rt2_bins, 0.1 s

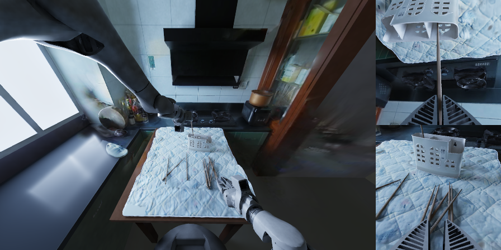R 378 -160 123, 81 19 -56, 22 -97 0, 20. L 715 4 312, 74 -33 -59, 33 94 -10, 5. Base. Camera 54 23 699, 84 0 -55, 0 -100 0

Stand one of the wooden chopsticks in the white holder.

0 128 128 128 128 128 128 213 128 127 123 128 128 128 255 128 128 128
